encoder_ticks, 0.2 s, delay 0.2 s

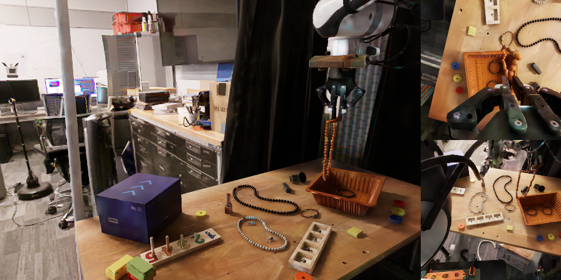R joints -9 2 -30 -102 1 106 45, 459 -355 318, 2 0 -100, 99 11 2, 9. Camera 128 478 466, 70 -67 -25, -69 -72 -3
1948,2069,1712,885,2062,3254,2555,9

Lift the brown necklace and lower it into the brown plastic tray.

1900,2180,1690,1020,2111,3201,2508,0
